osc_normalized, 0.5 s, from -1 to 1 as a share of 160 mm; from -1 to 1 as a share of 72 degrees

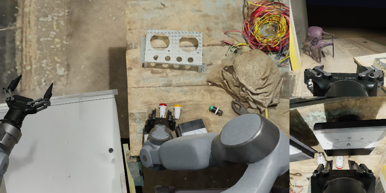R 534 -183 18, 66 1 -75, -1 100 0, 42. L 539 210 210, 95 -17 -26, -18 -98 1, 102. Camera 142 -161 1227, 34 3 -94, 10 -100 0

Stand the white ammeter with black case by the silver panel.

[-0.033, 0.013, 0.175, 0.008, 0.035, 0.069, 0.16, 0.000, 0.000, 0.000, 0.000, 0.000, 0.000, -1.00]
